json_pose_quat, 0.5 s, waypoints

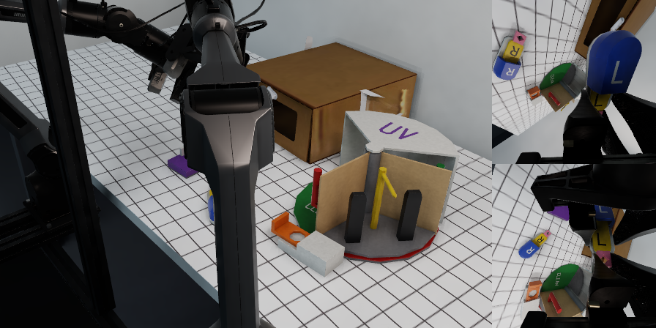R 299 132 250, 47 41 -78, 74 31 60, 20. L 300 172 233, 73 -34 -58, 68 32 66, 43. Camera -207 -587 626, 51 68 -53, 80 -60 0
{"right": {"position": [0.299, 0.132, 0.250], "rotation": [0.096, 0.498, 0.803, 0.314], "gripper": 0.020}, "left": {"position": [0.300, 0.172, 0.233], "rotation": [0.441, 0.571, 0.683, 0.117], "gripper": 0.043}}

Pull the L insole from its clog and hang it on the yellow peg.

{"right": {"position": [0.300, 0.111, 0.260], "rotation": [0.098, 0.501, 0.799, 0.319], "gripper": 0.000}, "left": {"position": [0.302, 0.171, 0.232], "rotation": [0.445, 0.569, 0.681, 0.120], "gripper": 0.031}}
